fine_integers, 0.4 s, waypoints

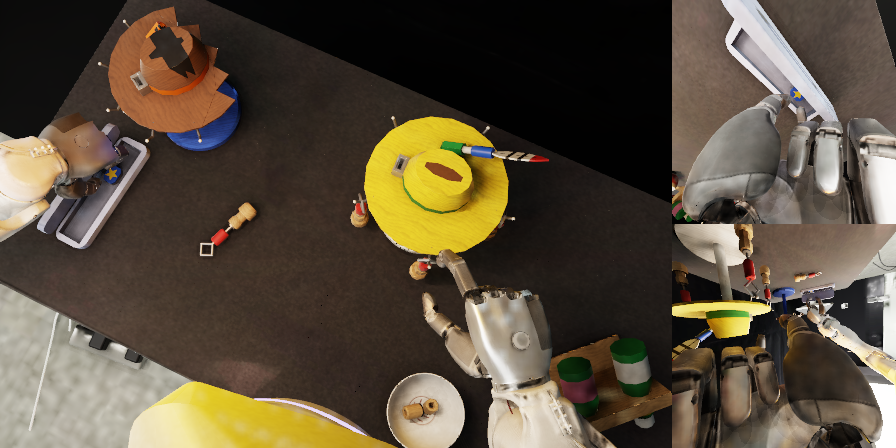R 386 -37 211, 30 67 -68, -88 -7 -47, 38, tips -45 -70 196, -43 -119 200, -22 -78 100, -2 -81 93, 16 -87 81. L 334 498 57, -8 24 -97, 100 1 -8, 18, tips -42 81 189, -39 111 193, -20 79 100, 0 81 94, 18 85 83. Camera 246 37 955, 20 10 -98, 45 -90 0
38646,-3662,21150,-18466,14107,2316,3826,-4541,-7015,19642,-4292,-11922,19995,-2175,-7799,9963,-164,-8084,9289,1622,-8748,8121,33413,49822,5730,-20591,-20509,-1627,1809,-4164,8119,18867,-3948,11102,19348,-1963,7868,10032,-5,8057,9368,1826,8509,8269

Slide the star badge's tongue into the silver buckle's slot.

38650,-3661,21144,-18470,14102,2302,3778,-4556,-6997,19650,-4307,-11956,20003,-2185,-7811,9950,-157,-8076,9299,1621,-8749,8120,34451,49745,5982,-22624,-21747,-903,2194,-4211,8030,18908,-3949,11103,19348,-1963,7868,10032,-7,8060,9365,1826,8509,8268
